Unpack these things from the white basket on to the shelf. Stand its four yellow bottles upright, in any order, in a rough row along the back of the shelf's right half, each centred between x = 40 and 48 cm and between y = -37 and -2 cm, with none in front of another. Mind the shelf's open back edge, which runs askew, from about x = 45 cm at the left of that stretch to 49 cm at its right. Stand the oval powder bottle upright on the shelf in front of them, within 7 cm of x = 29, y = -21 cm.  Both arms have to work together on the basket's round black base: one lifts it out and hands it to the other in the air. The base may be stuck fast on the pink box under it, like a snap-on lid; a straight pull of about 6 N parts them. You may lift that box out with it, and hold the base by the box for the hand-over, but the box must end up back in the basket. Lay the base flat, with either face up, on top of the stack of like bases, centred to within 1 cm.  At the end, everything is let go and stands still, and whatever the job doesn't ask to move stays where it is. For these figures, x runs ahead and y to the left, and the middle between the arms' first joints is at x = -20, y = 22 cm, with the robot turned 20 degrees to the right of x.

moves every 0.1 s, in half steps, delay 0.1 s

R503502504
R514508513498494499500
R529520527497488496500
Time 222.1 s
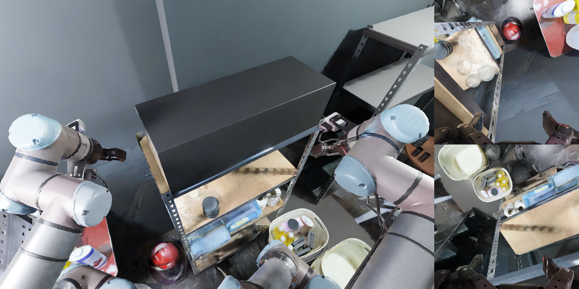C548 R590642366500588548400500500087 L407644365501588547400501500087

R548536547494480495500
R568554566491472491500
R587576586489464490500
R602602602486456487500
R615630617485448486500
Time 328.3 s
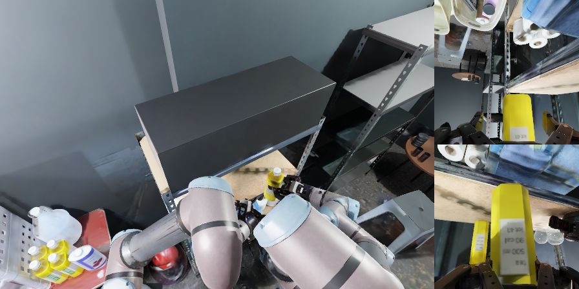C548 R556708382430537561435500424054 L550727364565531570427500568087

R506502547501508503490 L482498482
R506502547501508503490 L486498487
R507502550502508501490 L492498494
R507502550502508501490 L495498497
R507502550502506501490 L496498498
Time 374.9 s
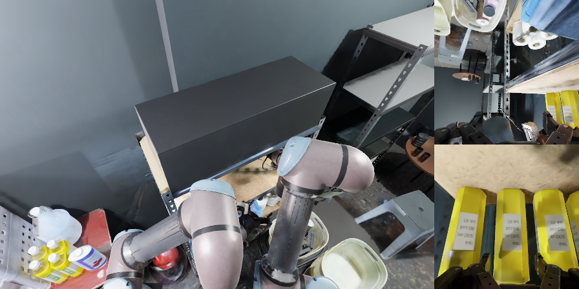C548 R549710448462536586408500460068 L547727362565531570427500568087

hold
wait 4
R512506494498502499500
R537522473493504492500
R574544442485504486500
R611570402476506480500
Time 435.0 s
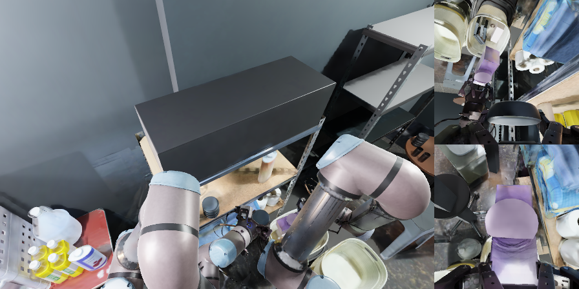C548 R604779368477597495468497595055 L544727350557554562427500568072

R504504502
hold
hold
hold
hold
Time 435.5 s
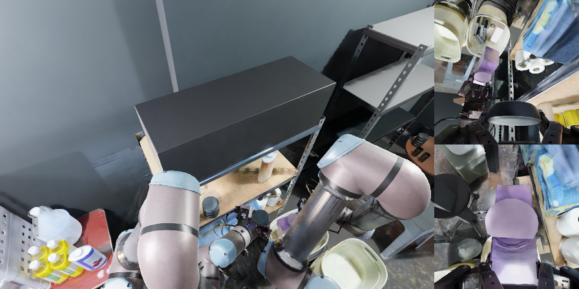C548 R604780368477597495469498595055 L544727350557554562427500568072

hold
R504504506
R520520523
R542546547
R568580575
R591620601
R610660621
R620702630497500501490
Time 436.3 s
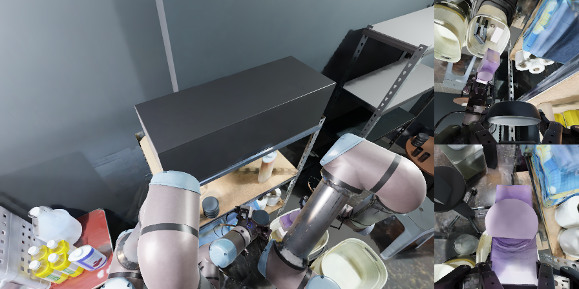C548 R612788376477597495469498595055 L544727350557554562427500568072

R593668602
R590696599
R583722591
R562682570
R559712566
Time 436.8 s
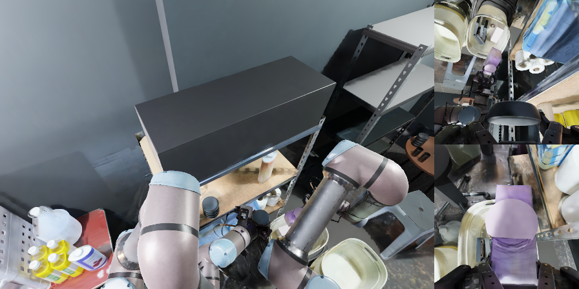C548 R627816393476597494469499595055 L544727350557554562427500568072

R550730557497498501490
R544754547
R530704534
R519702520
R508686511
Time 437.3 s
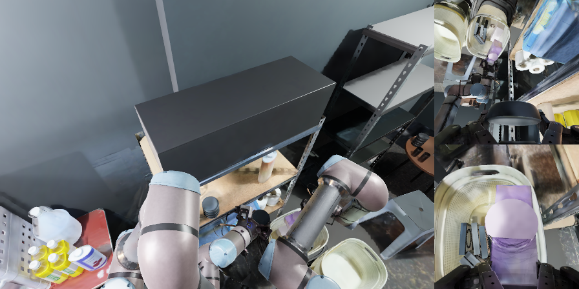C548 R635849402476597493469499595055 L544727350557554562427500568072

R503670504
R500636500
R498592499
R496554498
R498528499
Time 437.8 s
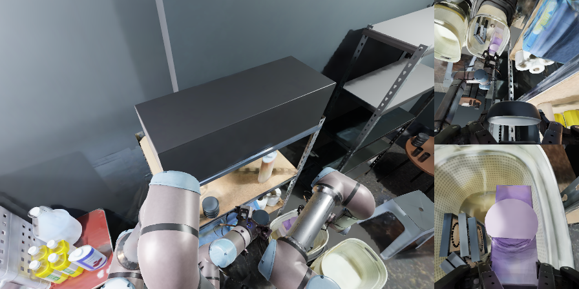C548 R636872402476597492468500595055 L544727350557554562427500568072

R498514499
R498506499
hold
hold
hold
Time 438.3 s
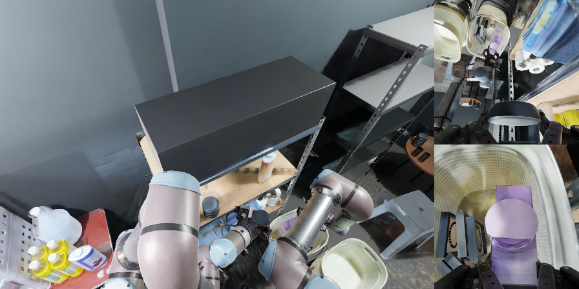C548 R636874402476597492468500595055 L544727350557554562427500568072

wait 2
R500512500 L489496504499494502490
R500524500 L479494508499486502490
R500536500 L468490511499480502490
R500542500 L461488512497478501490
R500546500 L458486513498476499490
R500540500 L464488511498480499490
R500534500 L464488511500478500490
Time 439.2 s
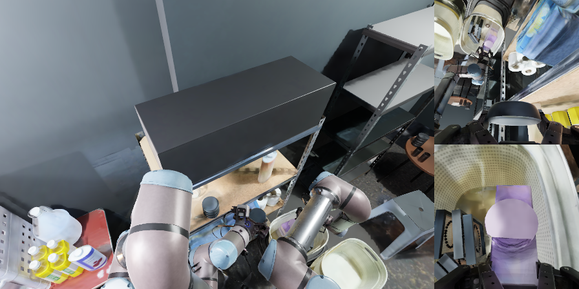C548 R636879402476597492468500595055 L540726351551555566420500561072

R500528500 L462488511500478500490
R500524500 L459488511500476500490
R498522499 L456486512499474502490
R498520499 L454486513499474502490
R498516499 L464488511499480502490
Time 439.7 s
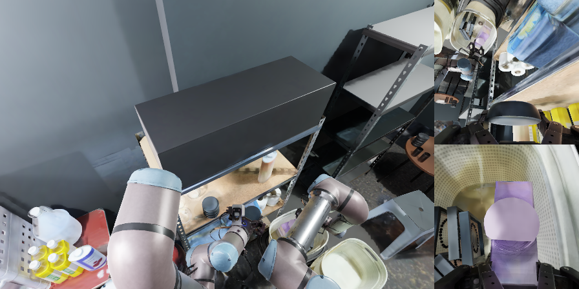C548 R636884402476597492468500595055 L534724353542555572414500551072

R499512497499500502514 L464488511500480500490
R499508497499500502514 L464488511500478500490
R499504497499500502514 L459488511498476499490
R499502497499502502514 L456486512498474499490
R499502497499502502512 L454486513498474499490
